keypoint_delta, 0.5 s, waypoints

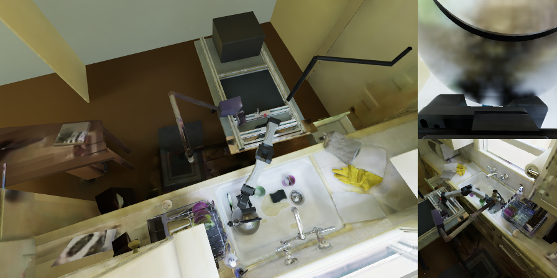R 237 1470 111, 5 91 -41, -98 -2 -19, 24. Camera 1313, 0 93 38, 100 0 0

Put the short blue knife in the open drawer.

R503449501494498496505497498
